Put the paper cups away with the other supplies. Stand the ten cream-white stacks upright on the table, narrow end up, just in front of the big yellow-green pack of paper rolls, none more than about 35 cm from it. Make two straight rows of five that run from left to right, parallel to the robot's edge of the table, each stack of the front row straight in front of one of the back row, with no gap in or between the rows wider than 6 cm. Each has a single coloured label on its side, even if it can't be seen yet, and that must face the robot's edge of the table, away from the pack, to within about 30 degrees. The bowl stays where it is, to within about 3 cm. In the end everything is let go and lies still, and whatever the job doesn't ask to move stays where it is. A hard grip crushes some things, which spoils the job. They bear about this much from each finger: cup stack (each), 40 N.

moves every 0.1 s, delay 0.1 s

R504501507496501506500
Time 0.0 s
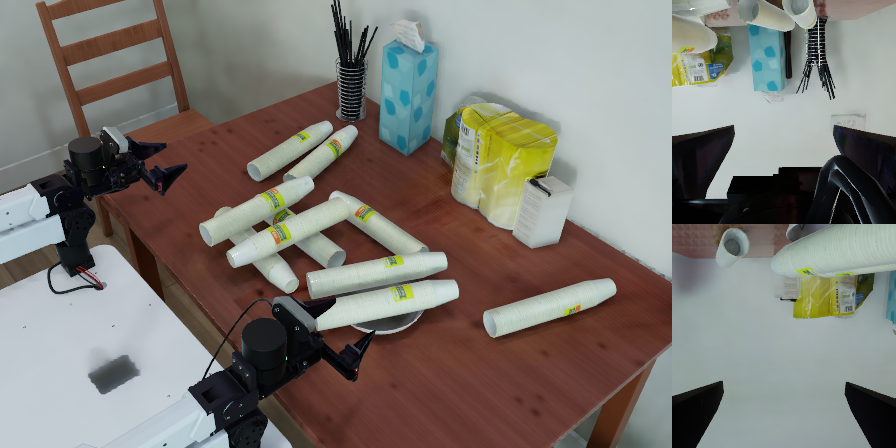C540 R511705436573506568432497574088 L419706552578506562439495579088

R507502514492503511500
R511497518491506513500
R513496520491507514500
R514497523491508514494
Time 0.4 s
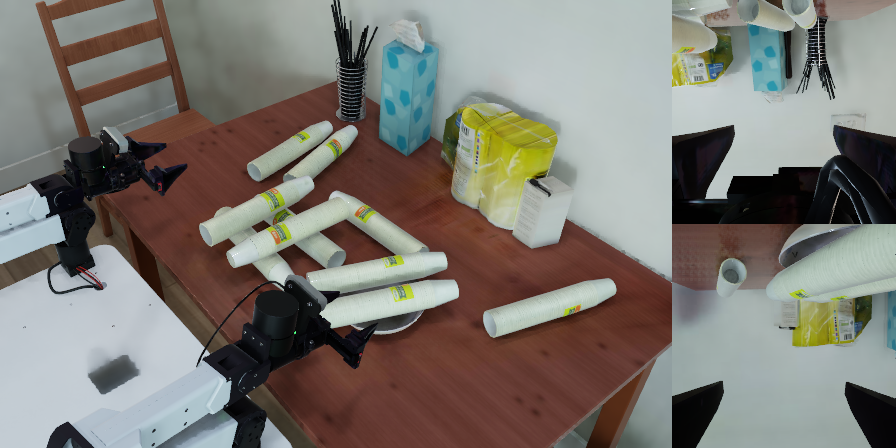C540 R513706444572528563435496576088 L419706552578506562439495579088

R513500524490508515494
R512503525489509515494
R511505526489509515500
R510509526489509515500
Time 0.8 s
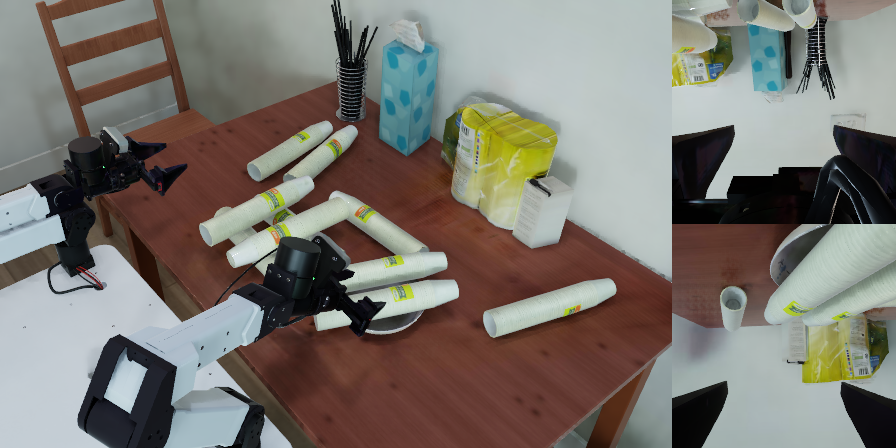C540 R518706455570550551443496582080 L419706552578506562439495579088

R509511526488510515500
R508512525487510514500
R508512525487510514500
R508512526487510514500
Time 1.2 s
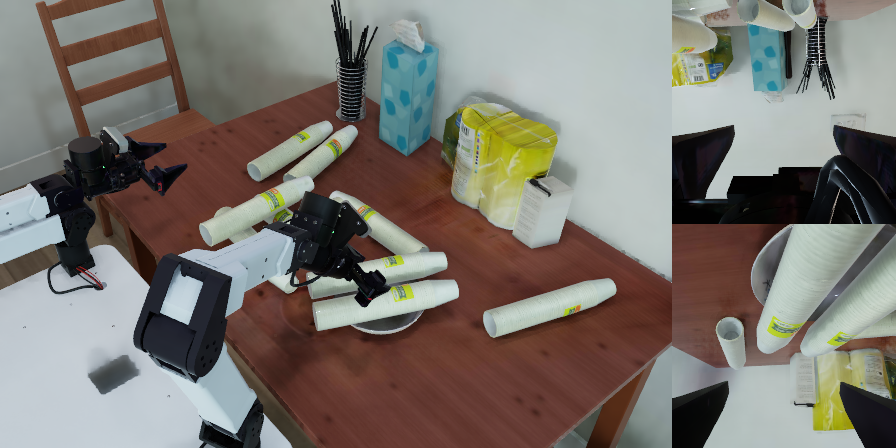C540 R522710467563570535452499588080 L419706552578506562439495579088

R508510527487510514500
R508508527488509514500
R508507527488509514500
R506507526488508513500
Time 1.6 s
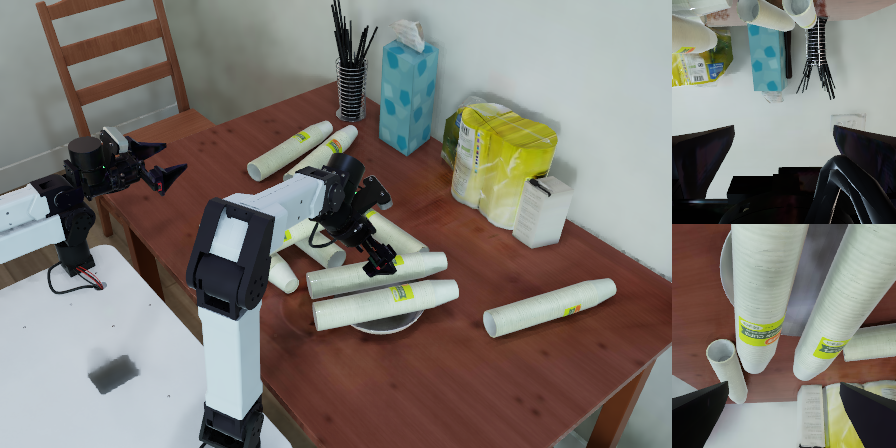C540 R526711480552583518462504592080 L419706552578506562439495579088

R504508523488508513500
R502510519489507513500
R501512516490507512500
R499510507492505508500
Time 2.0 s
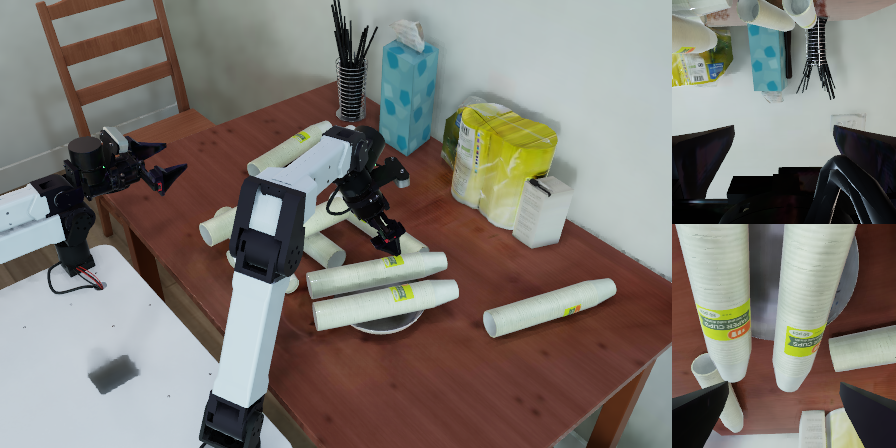C540 R529712491540591505469509595080 L419706552578506562439495579088

R498514502492504507500
R499515503492504507500
R499517504493504507500
R498513500494504506500
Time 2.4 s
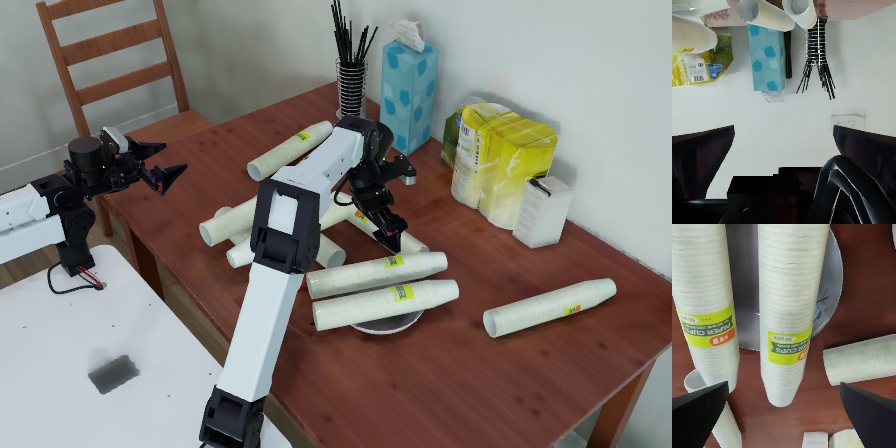C540 R529716494533594497472513595080 L419706552578506562439495579088

R499511498495503504500
R500512496496502503500
R500514496496501502500
R500514497496501502500
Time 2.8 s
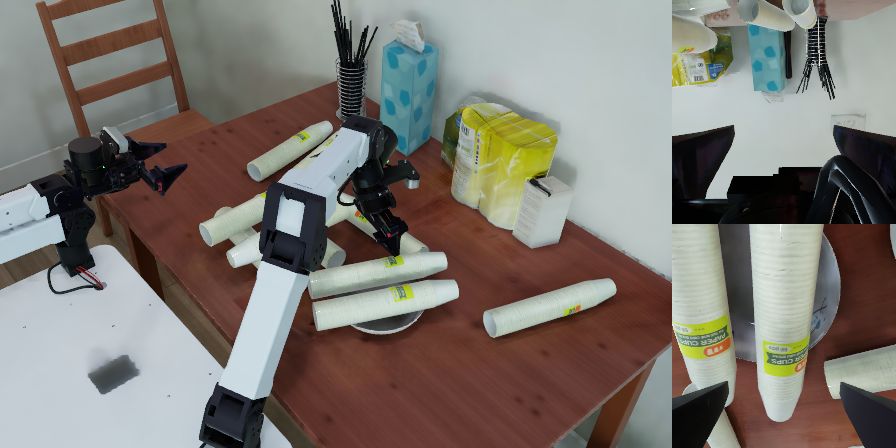C540 R529718494530595494474514595080 L419706552578506562439495579088

R500514498496502502500
R500512498497502502500
R500508497497501501500
R500506497
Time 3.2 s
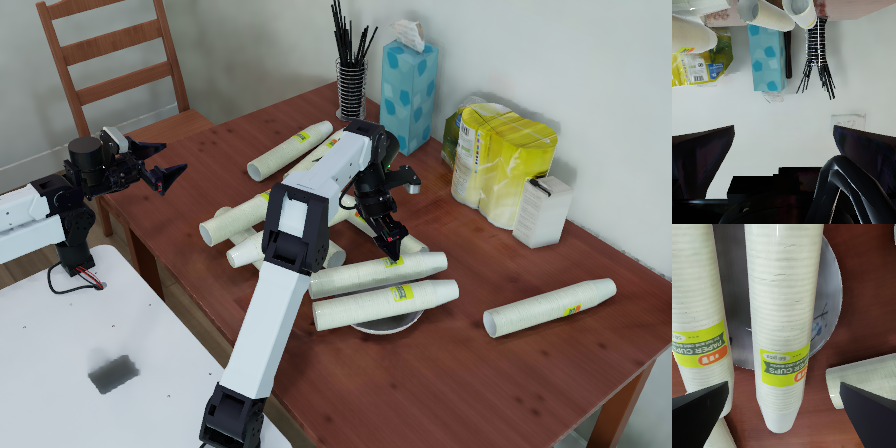C540 R529721494529596493474515596080 L419706552578506562439495579088

R500506497
R500506497
R500506497
R500504498
R500502499
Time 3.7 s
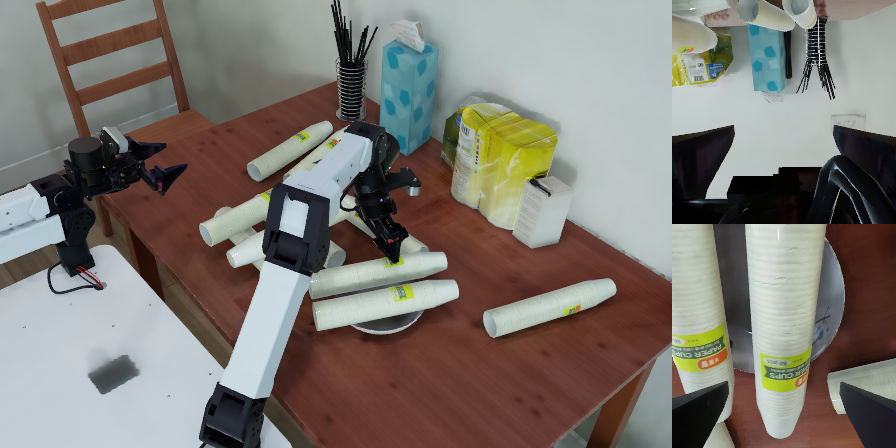C540 R529722494528596491474516595080 L419706552578506562439495579088

hold
hold
hold
hold
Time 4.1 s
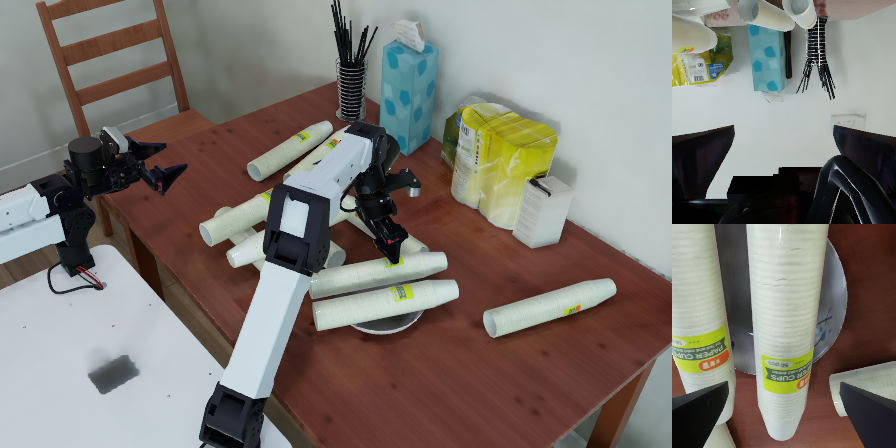C540 R529722493528596490475517595080 L419706552578506562438495579088

hold
R502510499
R504519498
R505515499
R506510501
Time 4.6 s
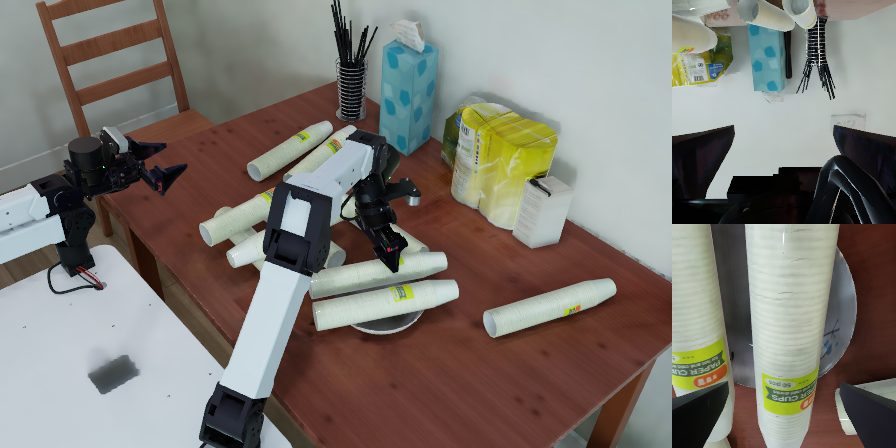C540 R529729492527596488475519595080 L419706552578506562438495579088

R505509501
R504510500
R504507500
R503504501
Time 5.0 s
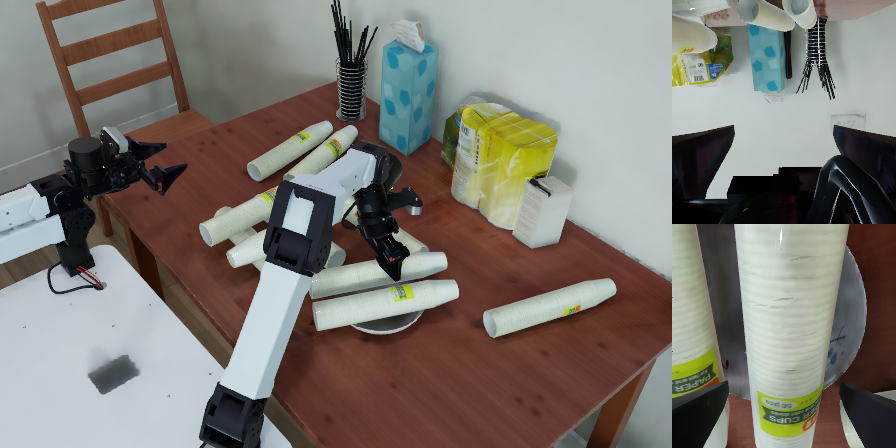C540 R530733491527595489475518595080 L419706552578506562438495579088

R503503500
R503504500
R503505500
R503505500
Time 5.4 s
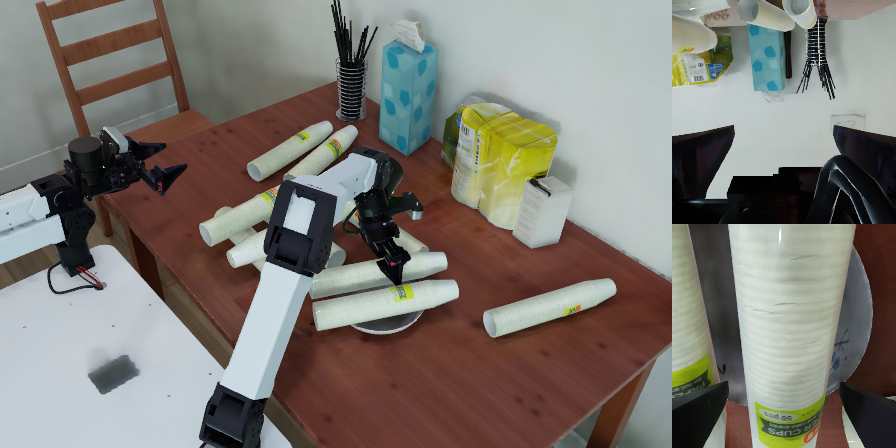C540 R531735491528595489475518595080 L419706552578506562438495579088

R503502501502500500460
R502499501502500500460
R501498501502500500463
R500498501501499500479
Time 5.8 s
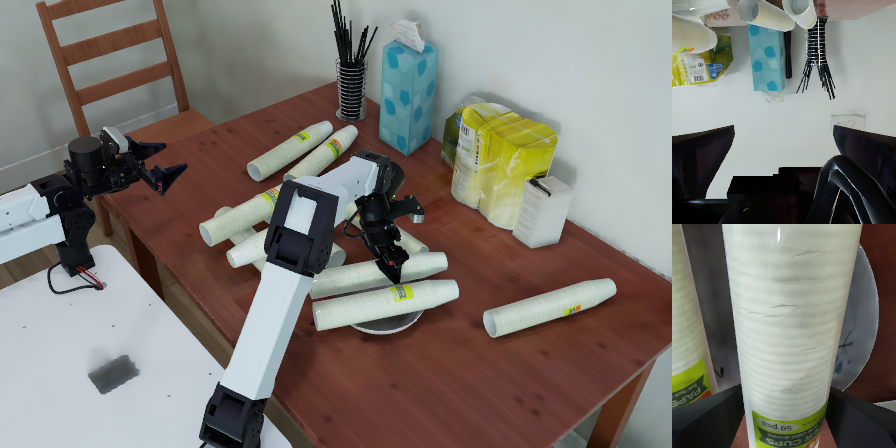C540 R531736491528595489475518595049 L419706552578506562438495579088

R500498501501499500480
R500498501501500500480
R500499501
R500499501
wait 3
R500489501
R501478501
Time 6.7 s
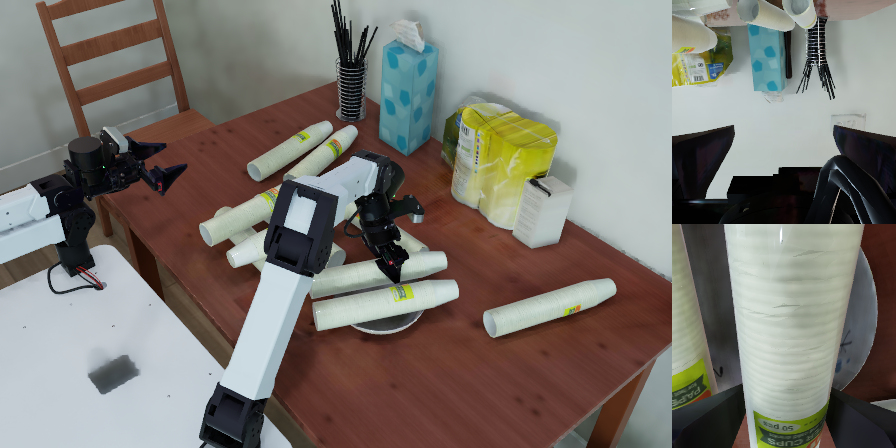C540 R531734492528596491475516596049 L419706552578506562438495579088

R505473508504499501490
R508473514508499503490
R506487509505499503490
R501499502
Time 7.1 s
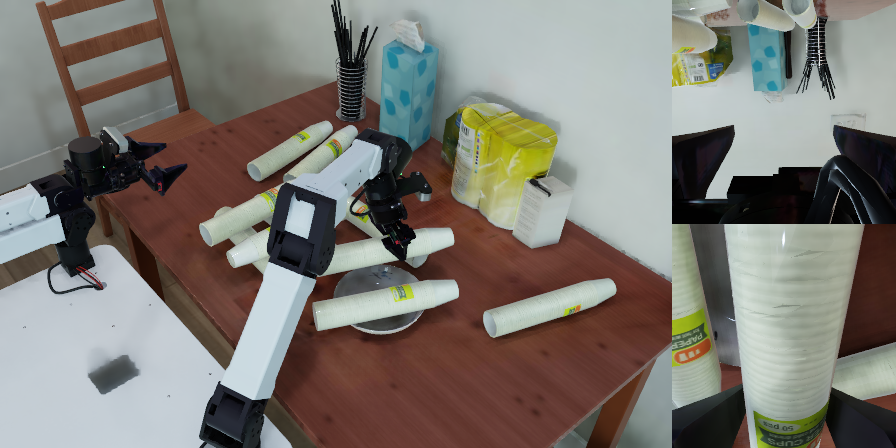C540 R535723497528596501475507597049 L419706552578506562438495579088

R497505499
R498504499
R498503500
R499503500
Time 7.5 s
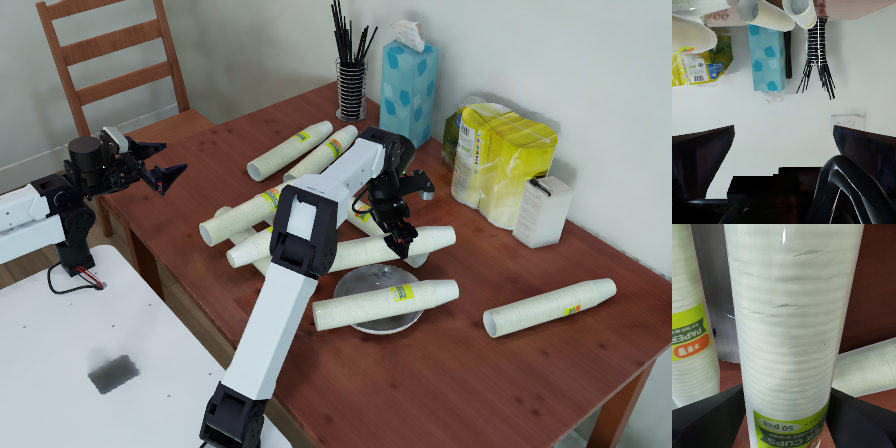C540 R534724496527596499475508596049 L419706552578506562438495579088

R499502500
hold
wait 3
R507491511504498495490
R515481523508496489490
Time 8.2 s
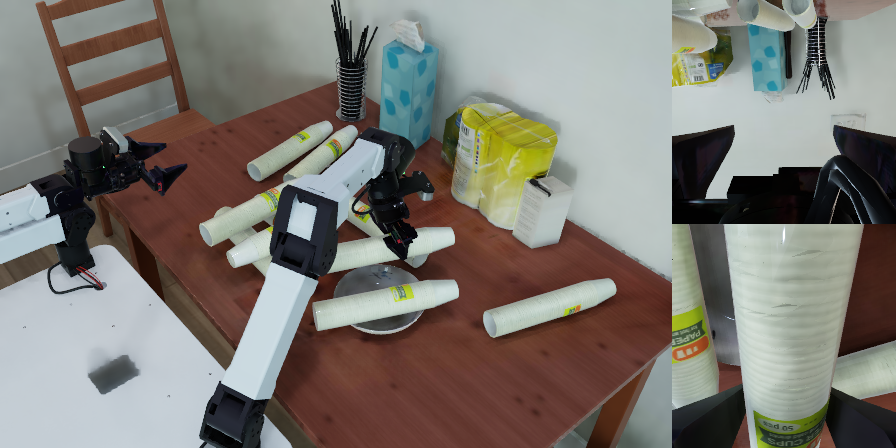C540 R535723498529596502473506596049 L419706552578506562438495579088

R522474533511494484490
R525474536511494483490
R524477534511495484490
R522479531510496484490
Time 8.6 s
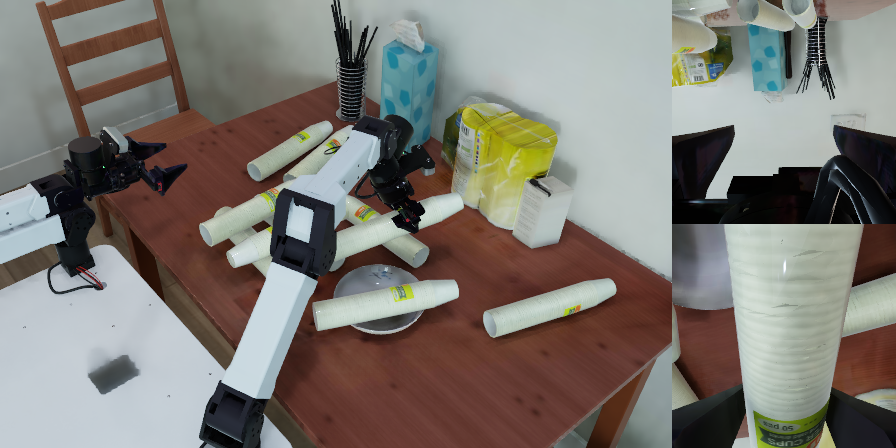C540 R542715510543589516467499594049 L419706552578506562438495579088

R517483524508497487490
R517482526509497487490
R518480529510497486490
R517482525509497488490
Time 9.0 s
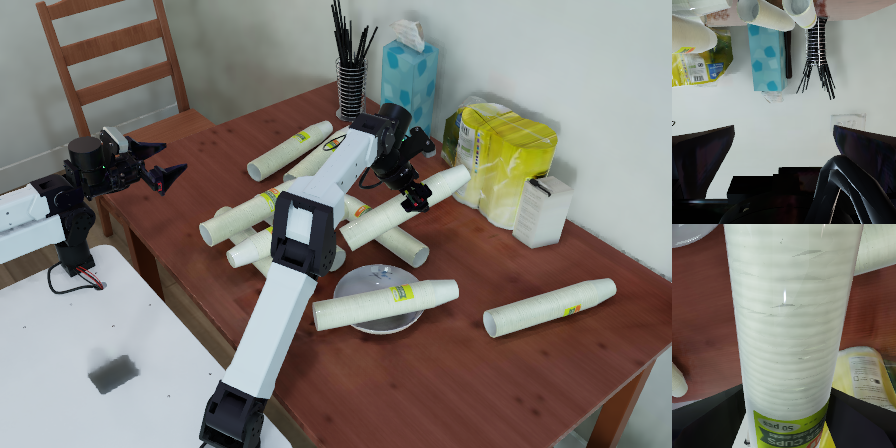C540 R547709520555579528461494592049 L419706552578506562438495579088

R516482526509497487490
R517480529511497486490
R515482525510498488490
R514480526510497487490
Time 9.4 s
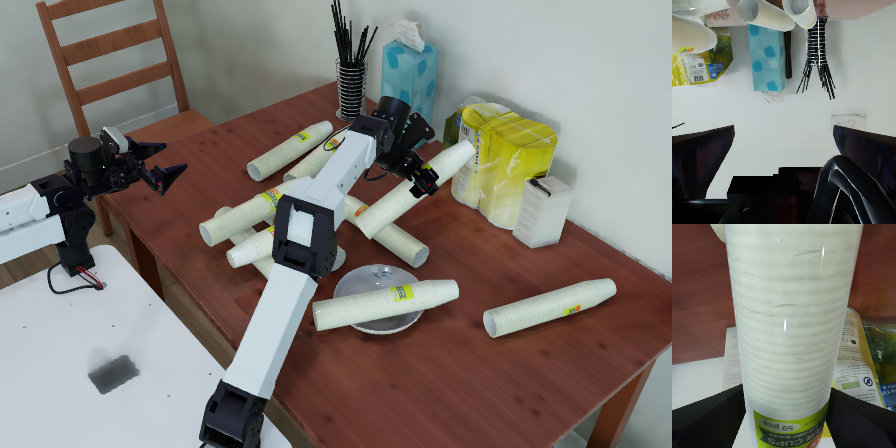C540 R552704529563567539456490589049 L419706552578506562438495579088

R516478529511497484490
R513482523509498487490
R512482526510497487490
R513480530511495484490
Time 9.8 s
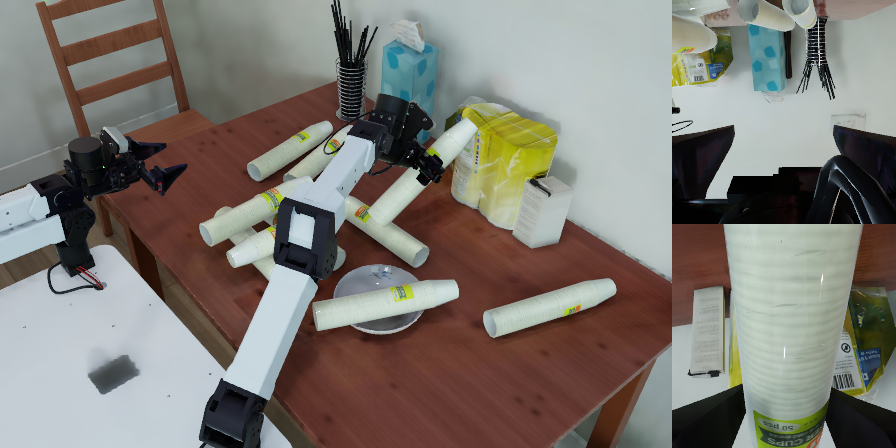C540 R556699538570553548450488586049 L419706552578506562438495579088

R514484534513493482490
R512486535513492482490
R511491533513490482490
R510496530513488483490
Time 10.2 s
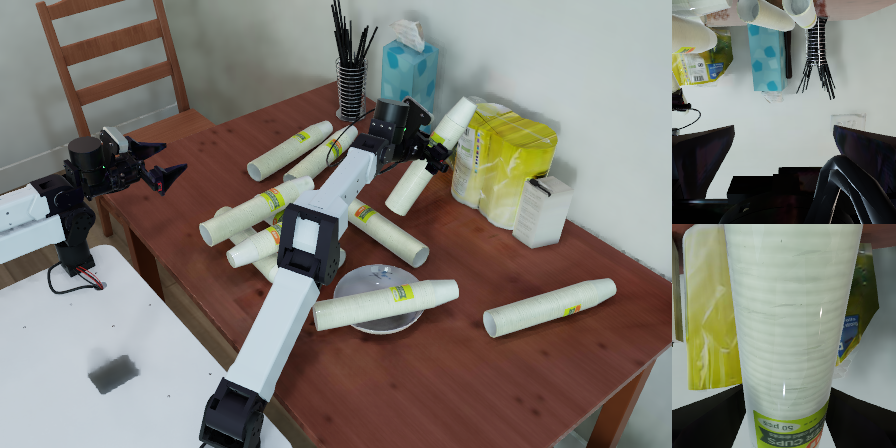C540 R559698551573532561439489578049 L419706552578506562438495579088

R510494524514487484490
R510494518515487484490
R508494512515488484490
R504493508515488484490
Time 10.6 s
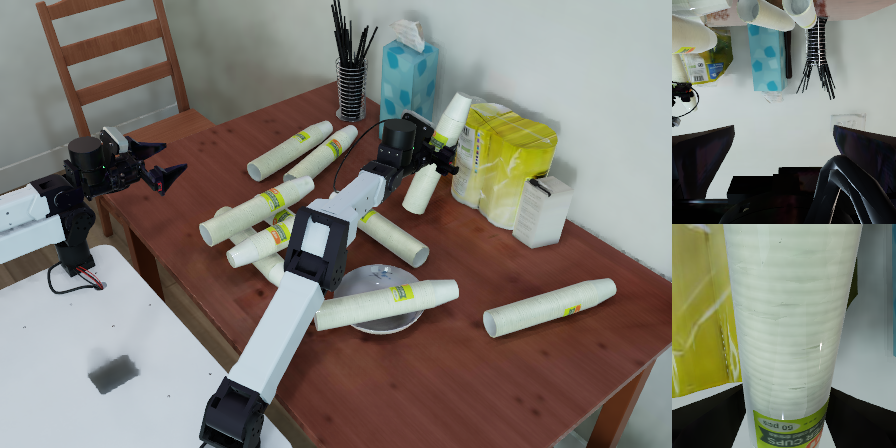C540 R563701558564507576424490565049 L419706552578506562438495579088

R501493501515488484490
R499493496515487483490
R497497492513489484490
R496499491511492486490
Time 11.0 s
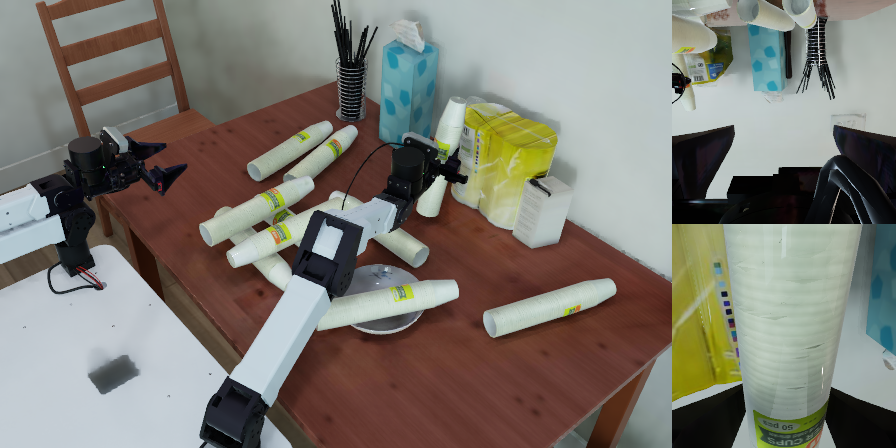C540 R563704556553486584415496553049 L419706552578506562438495579088

R494501493509494489490
R495499495507495492490
R497499497505497495490
R499500497503499497490
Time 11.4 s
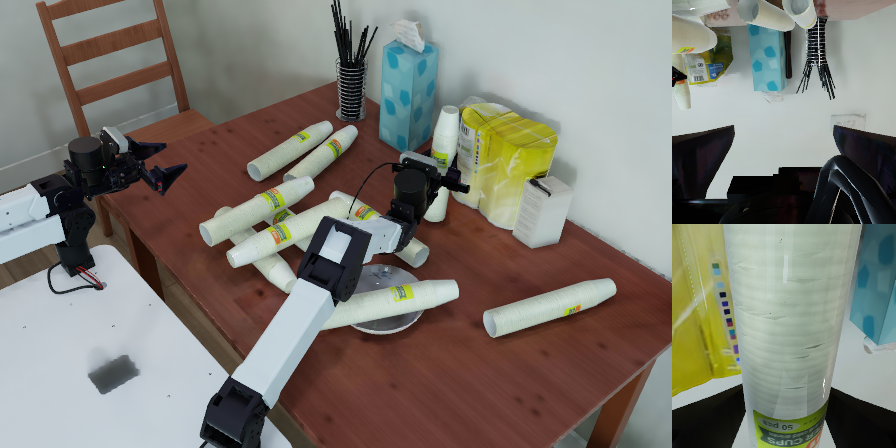C540 R562706555547478585412499548049 L419706552578506562438495579088

R499502498502499498490
R499503498502499498490
R499504498502499498490
R500505498
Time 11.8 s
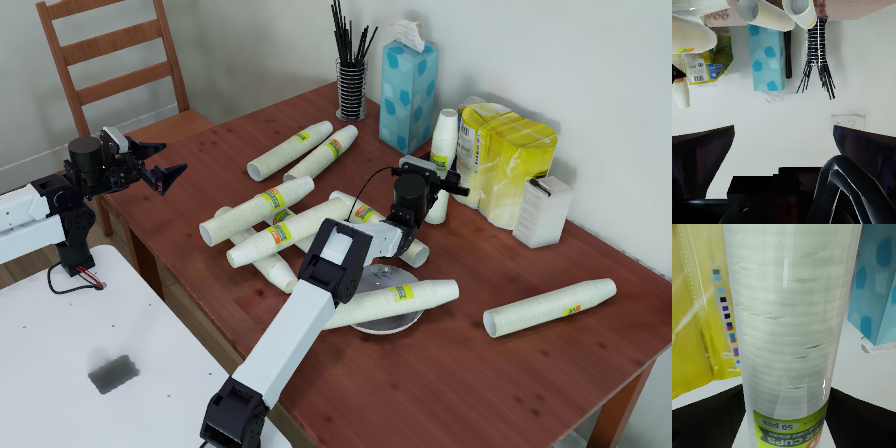C540 R562707555547477585412499548049 L419706552578506562438495579088

R500504498
R501504499
R501504499
R501504499
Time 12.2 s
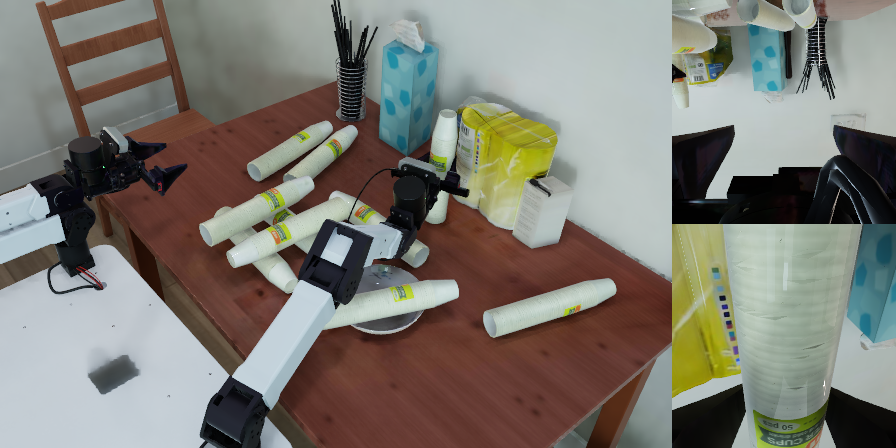C540 R562707555546476585412500548049 L419706552578506562438495579088

R501504499
R501504499
R501504499
R501503499
R501503499
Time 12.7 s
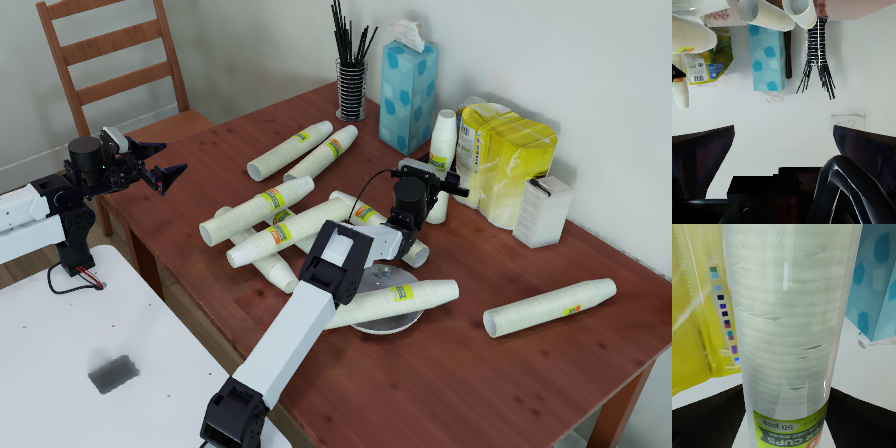C540 R561707555546475585412500547049 L419706552578506562438495579088

R501503499
R501503500
R501503500
R501503500
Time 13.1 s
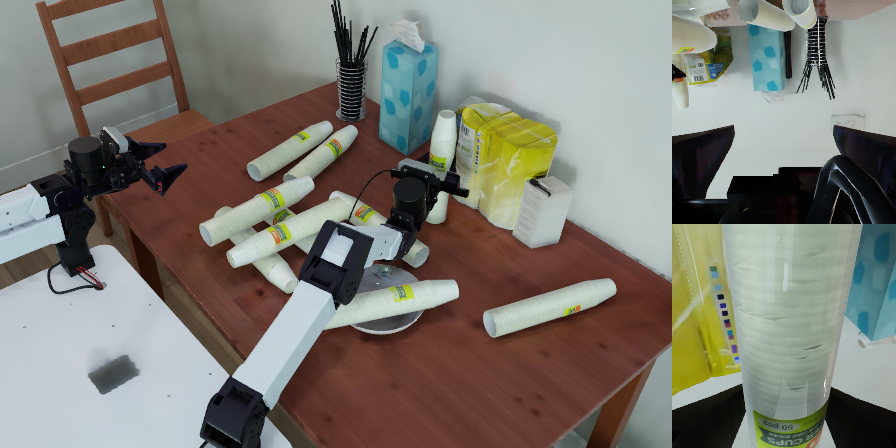C540 R561707555545475585412500547049 L419706552578506562438495579088

R500503500
R500503500
R500503500
R500502501
R501502500
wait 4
R500501501500500500532
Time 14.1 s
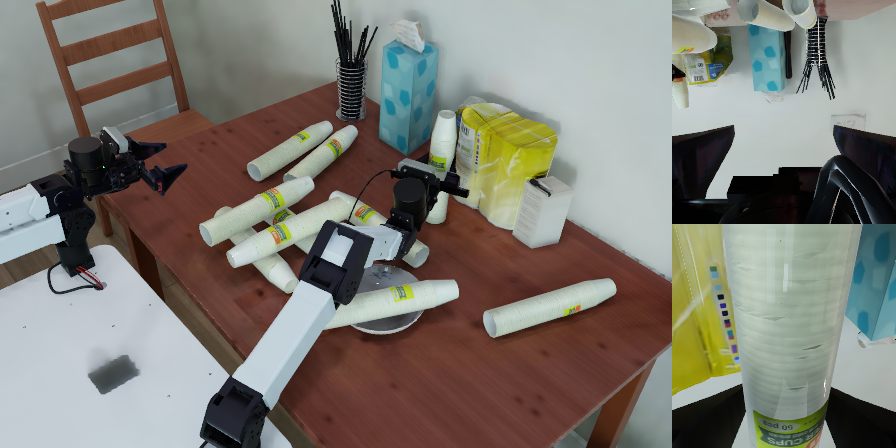C540 R561708555546475586412500547053 L419706552578506562438495579088

R500501501500500500532
R500498500501500500524
R498486499504500498506
R497485499505500498500
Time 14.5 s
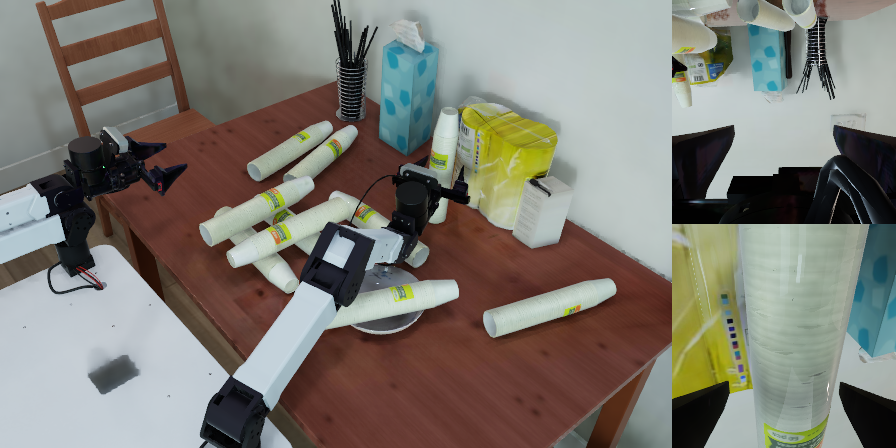C540 R562711555546479586412500548080 L419706552578506562438495579088

R497488500504500498500
R498492500
R499495500
R500498500
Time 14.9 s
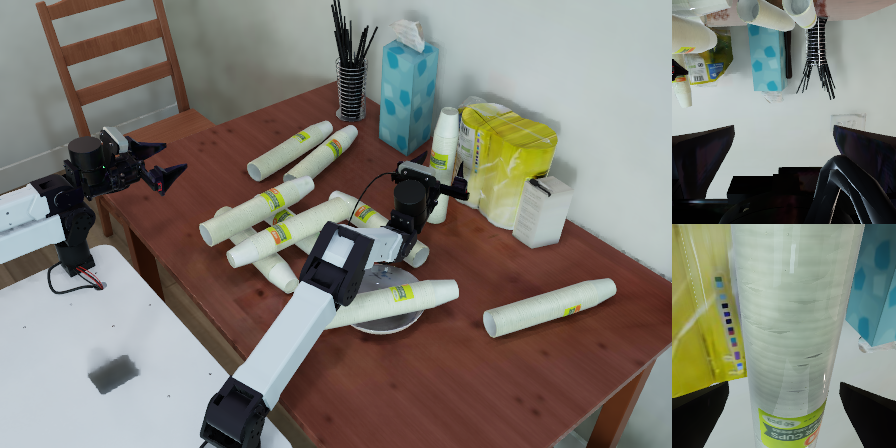C540 R562709555546475585412500548080 L419706552578506562438495579088

hold
hold
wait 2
R495502492 L506502499494500506500
R491503483 L513503497489501512500
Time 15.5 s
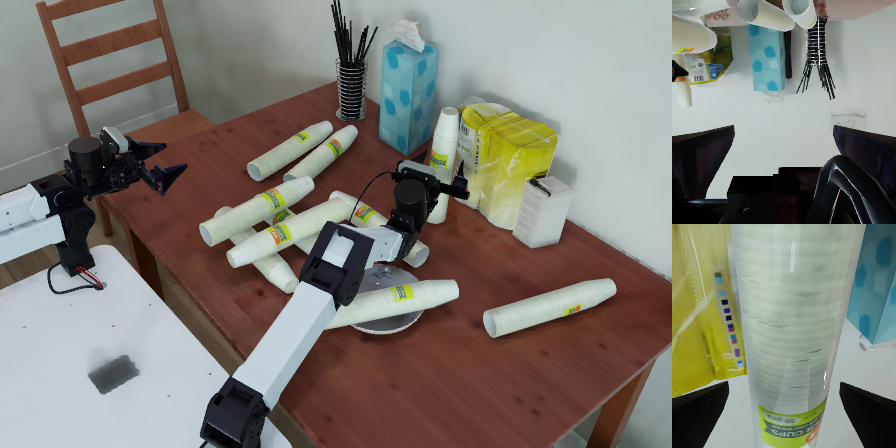C540 R561709554546476585412500548080 L420707551579511561439495579088

R486497474499501502500 L516499497487500514500
R484492468499503503500 L516499498487499514500
R490490478 L509499499491499509500
R496486490497506505500 L511500499491499509495
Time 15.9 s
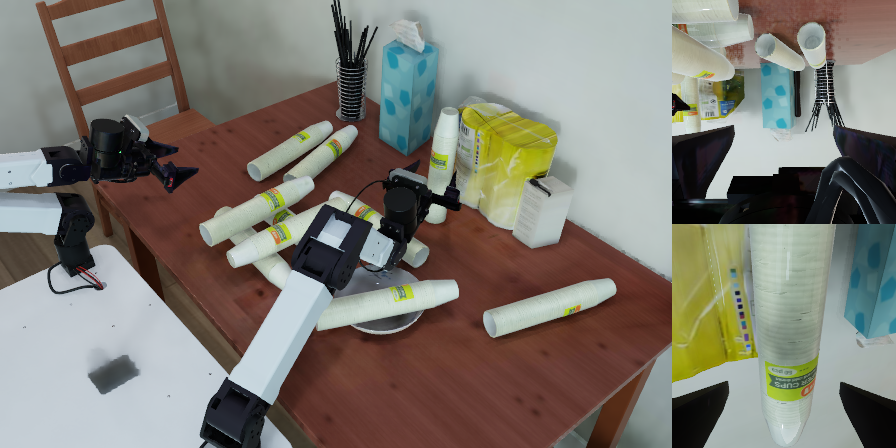C540 R556706544549478584413499550080 L426708550575534557441497581088

R499486494492509511500 L516500497488499512495
R503481490490512513500 L520500495487499514495
R507484486489513513500 L520502495486498515500
R513502475490510511500 L517504495488498514500
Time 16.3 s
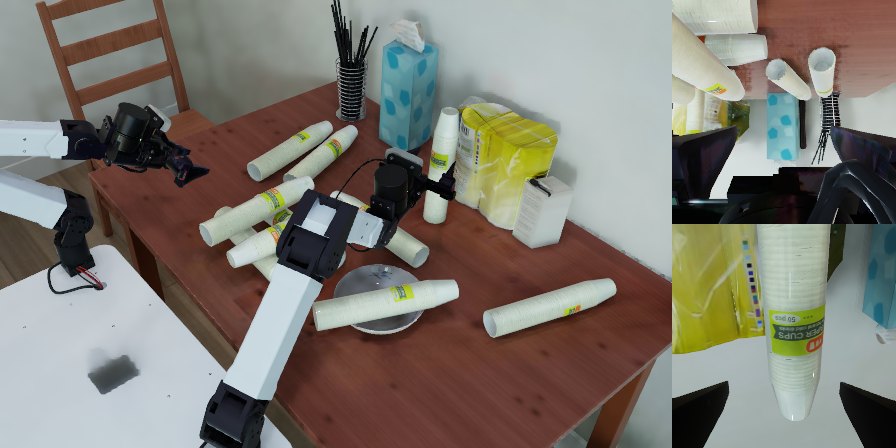C540 R557697540563495577422494563080 L434709548565558548441499581082

R515514467493505508500 L514504495490498512500
R516517465496502506500 L513504495490498511500
R516512464497502505500 L516504495490498512500
R514505464499501504500 L518505494489498513500
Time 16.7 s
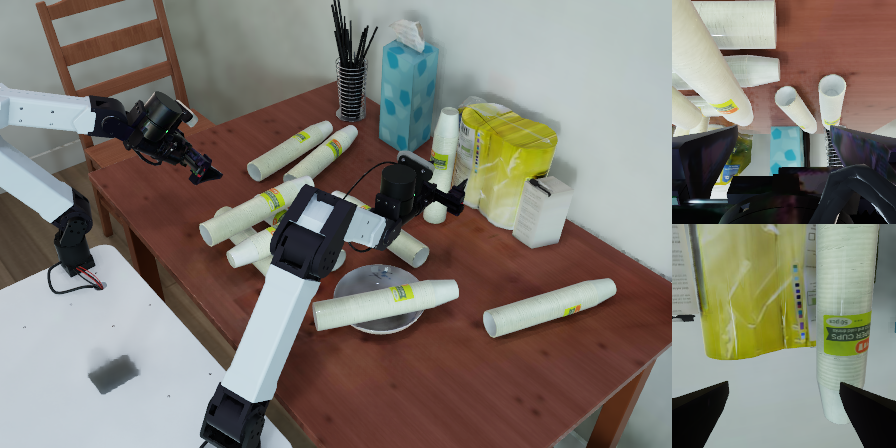C540 R563703527568505573427493568080 L439711546555572542440500580082

R507502476500500503500 L513504494491498510500
R504501489 L515503493490498511500
L520503491488498514500
R498500500 L523503490486499516500
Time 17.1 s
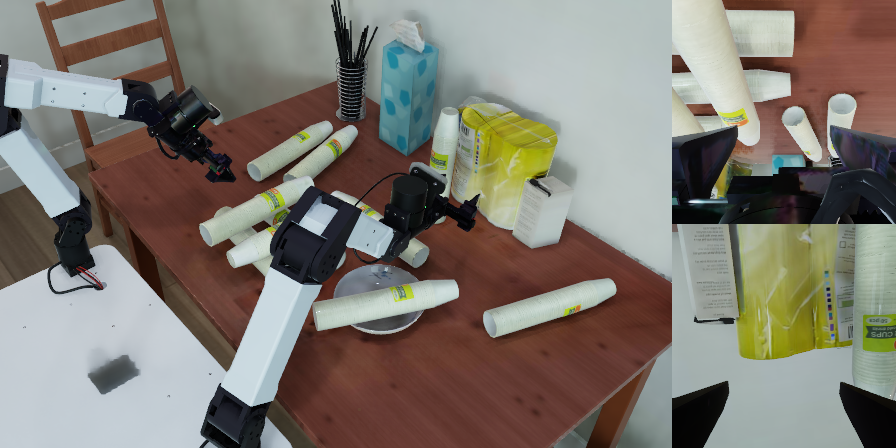C540 R565703521568506573428491569080 L448712544540587531438500578082

L522503489485499518500
L521502488486498518500
L518503487486498518500
L508503491490499512500
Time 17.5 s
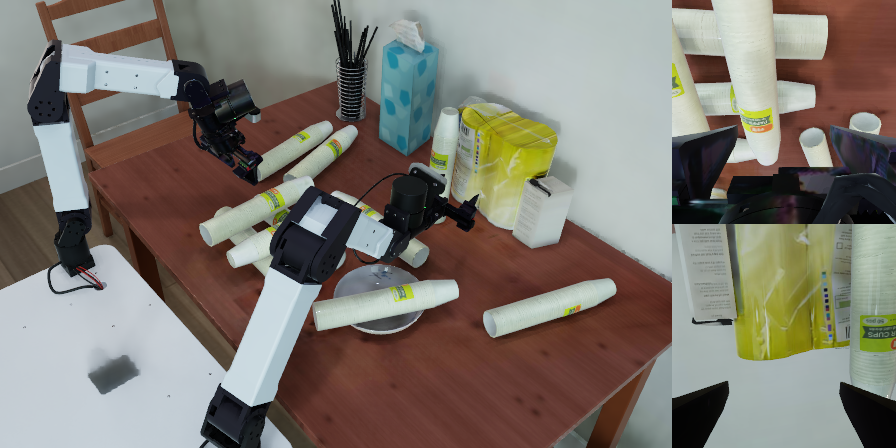C540 R565703521568506573427491568080 L458713541521597516437501577082

L505505492491499511500
L508505492491498511500
L509507492492498511500
L504505493494499508500
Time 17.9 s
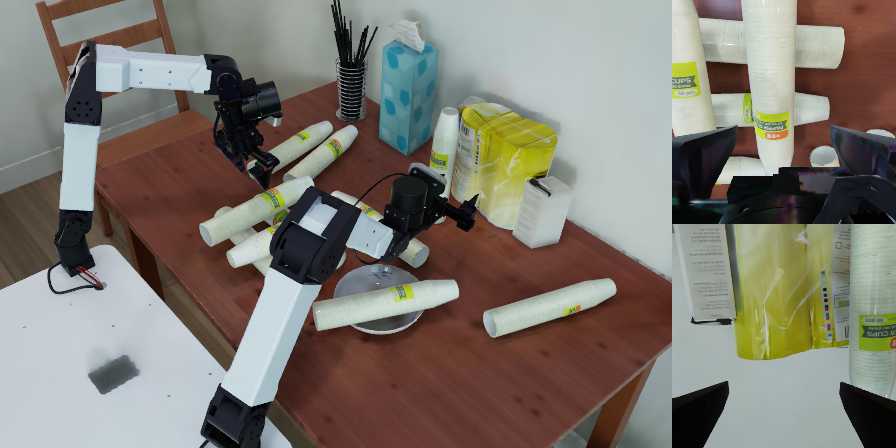C540 R565703521568506573427491568080 L461714539510599508435501576082

L501505495496499506500
L500506497497499504500
L501508497497499504500
L502508497497500504500
